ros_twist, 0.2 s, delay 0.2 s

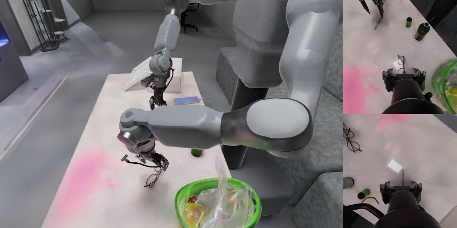R 407 -128 61, 6 5 -100, 60 -80 0, 88. L 424 217 72, -13 -24 -96, -87 49 0, 88. Camera 396 708 713, -6 -79 -61, -100 7 0

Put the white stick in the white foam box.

right_twist: {linear: {x: -0.002, y: -0.002, z: 0.000}, angular: {x: 0.00, y: 0.00, z: 0.00}}
right_gripper: {position: 0.088}
left_twist: {linear: {x: 0.000, y: 0.000, z: 0.000}, angular: {x: 0.00, y: 0.00, z: 0.00}}
left_gripper: {position: 0.088}
